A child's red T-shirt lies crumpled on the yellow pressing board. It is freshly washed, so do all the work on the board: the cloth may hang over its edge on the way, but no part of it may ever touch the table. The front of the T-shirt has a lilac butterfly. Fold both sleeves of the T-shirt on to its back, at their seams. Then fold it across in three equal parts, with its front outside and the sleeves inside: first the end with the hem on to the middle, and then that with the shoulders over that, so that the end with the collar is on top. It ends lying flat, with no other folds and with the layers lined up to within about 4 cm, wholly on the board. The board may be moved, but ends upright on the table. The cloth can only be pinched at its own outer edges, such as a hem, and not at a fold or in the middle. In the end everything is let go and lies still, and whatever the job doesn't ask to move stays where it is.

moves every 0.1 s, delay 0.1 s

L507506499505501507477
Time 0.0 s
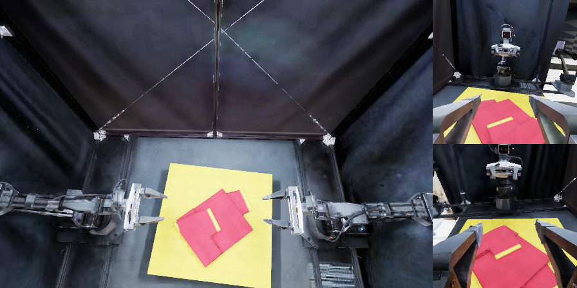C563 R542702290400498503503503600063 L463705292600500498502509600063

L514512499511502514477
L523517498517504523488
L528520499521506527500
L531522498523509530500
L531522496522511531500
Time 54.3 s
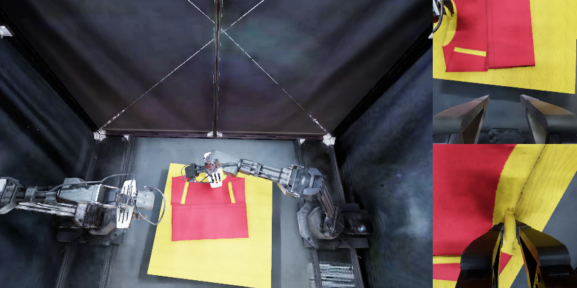C563 R503759336499600501480499598011 L444720293542591500501500600039

R500474496508502494490
R498457488513503493490
R494449479517502492490
R492445468519501494490
R494446463520501496490
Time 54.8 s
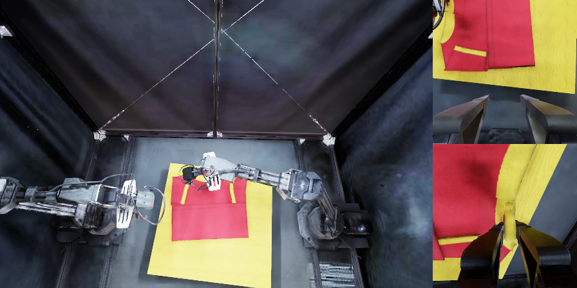C563 R505747333512598516484486598011 L444720293542591500501500600039

R495451458521502499490
R495456454521502500490
R495466448522502501490
R496474444523502502490
R496488443524502502490
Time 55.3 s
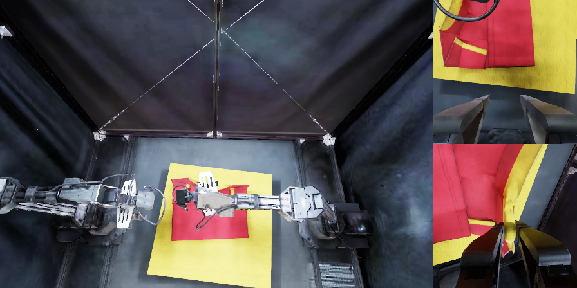C563 R504730314518588545487457589011 L444720293542591500501500600039

R496499441524502501490
R496513444523502501490
R496521446522502502490
R496529454519502505490
R496533458516502508490
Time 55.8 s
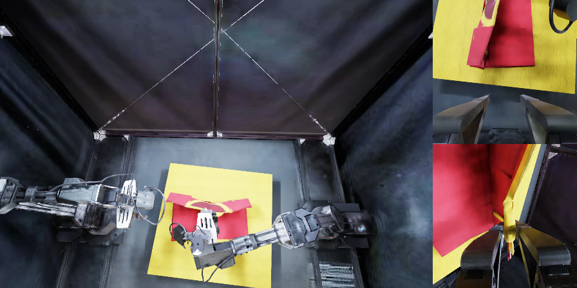C563 R503733290519569570492430571011 L444720293542591500501500600039

R497534468513502510490
R498534475512502511490
R498527483509501509490
R499520487507500507490
R499512492504500504490
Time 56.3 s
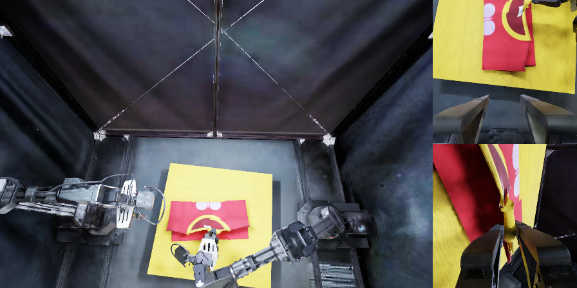C563 R503745279513560579506420559011 L444720293542591500501500600039

R499507495503499502490
R499505496503499500530
R499504497503499500530
R499503496502499500523
R499503496502499501505
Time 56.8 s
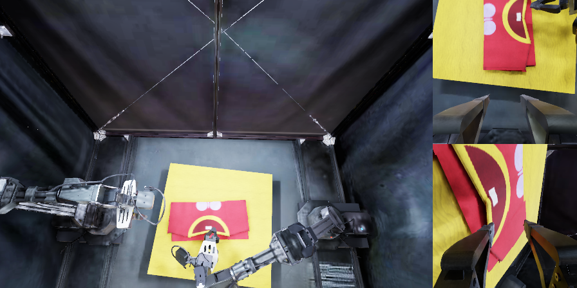C563 R502747278512558580508419558037 L444720293542591500501500600039

R499502497
R500502497
hold
R500495490494500500500
R500491480487500499500
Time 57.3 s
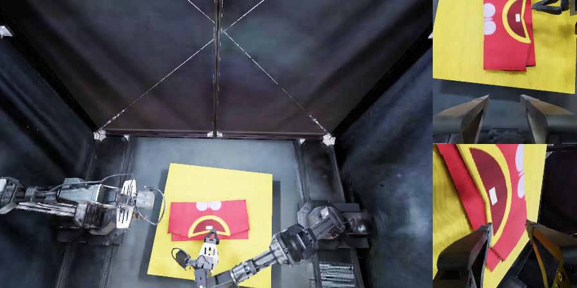C563 R502747277511558581508418557040 L444720293542591500501500600039

R503478478482499500500
R506467482480499501500
R518459502478497503500
R528456521478495505500
R543465539476494507500
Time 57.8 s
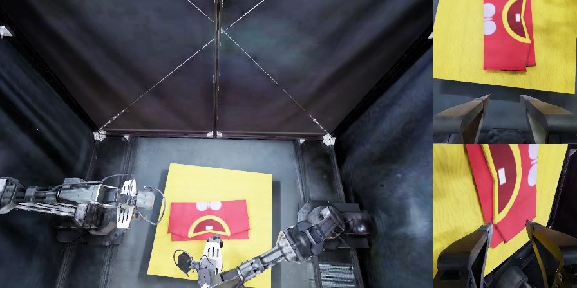C563 R507739271510576565504435576040 L444720293542591500501500600039

R554476547473493508500
R562481543472493512500
R567484535472493514500
R570484523474493518500
R572484515474494520500
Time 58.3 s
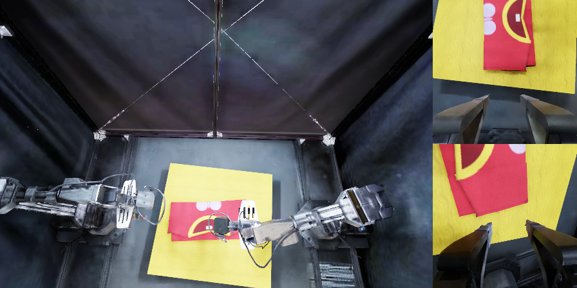C563 R532728289490595531502469595040 L444720293542591500501500600039

R566484506478496521500
R559484501481499521500
R541489496486499515500
R527493495490499510500
R511500497495500504500
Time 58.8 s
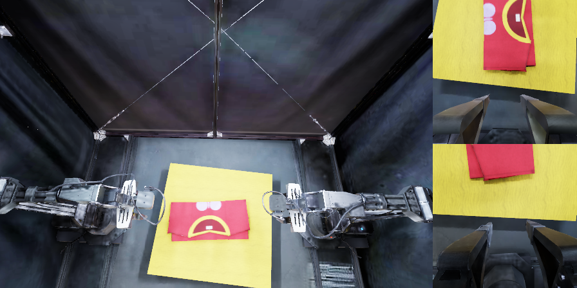C563 R559719291460592504502496600040 L444720293542591500501500600039

R502503498497500501500
R498504498
R497504498
R497505499
R496505499
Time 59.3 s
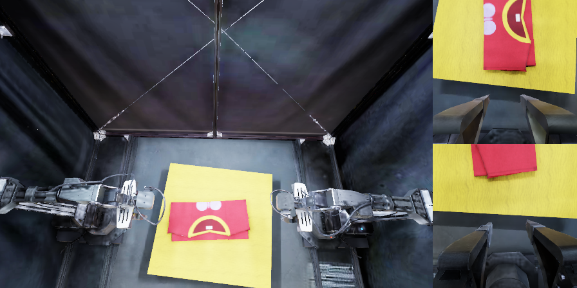C563 R561718291457590502502499600040 L444720293542591500501500600039

R497503500
R498503499
hold
hold
hold
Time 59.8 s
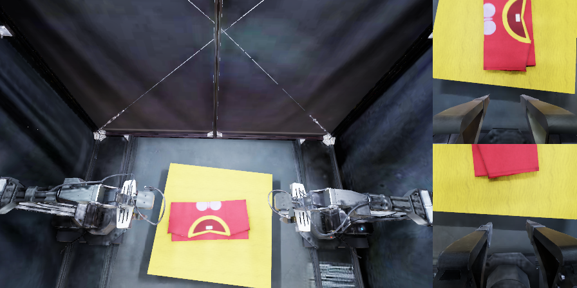C563 R561719290458591501502500600040 L444720293542591500501500600039

hold
hold
hold
hold
hold
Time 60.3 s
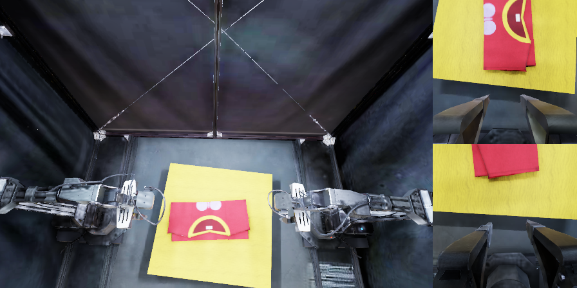C563 R560719290458591501502500600040 L444720293542591500501500600039

hold
hold
hold
hold
hold
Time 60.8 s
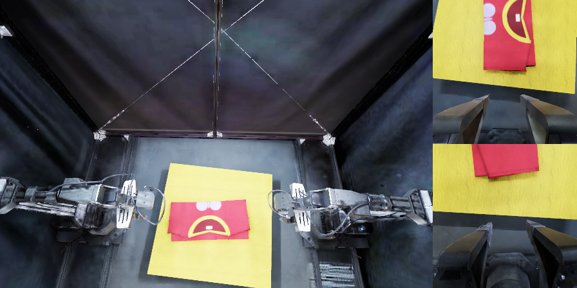C563 R560719290458591501502500600040 L444720293542591500501500600039

hold
hold
hold
hold
hold
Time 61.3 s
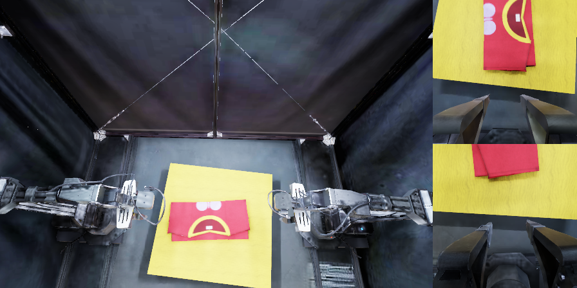C563 R560719290458591501502500600040 L444720293542591500501500600039

done
